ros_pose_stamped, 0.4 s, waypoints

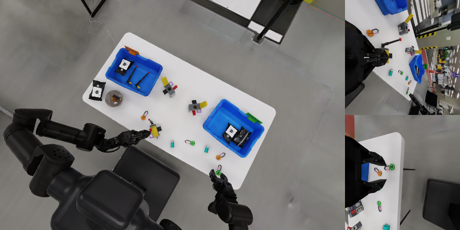R 291 -386 65, 32 12 -94, -15 99 7, 51. L 279 82 121, 65 -53 -55, -63 -78 1, 0. Camera 292 -82 1152, 15 9 -98, 52 -85 0
right_pose: {position: {x: 0.2908, y: -0.3864, z: 0.0648}, orientation: {x: -0.067, y: 0.983, z: 0.049, w: 0.167}}
right_gripper: {position: 0.0507}
left_pose: {position: {x: 0.2791, y: 0.0816, z: 0.1207}, orientation: {x: 0.831, y: -0.293, z: 0.445, w: 0.160}}
left_gripper: {position: 0.0000}

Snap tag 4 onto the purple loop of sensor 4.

right_pose: {position: {x: 0.2897, y: -0.4081, z: 0.0547}, orientation: {x: -0.114, y: 0.978, z: 0.019, w: 0.175}}
right_gripper: {position: 0.0523}
left_pose: {position: {x: 0.2792, y: 0.0817, z: 0.1207}, orientation: {x: 0.831, y: -0.293, z: 0.445, w: 0.161}}
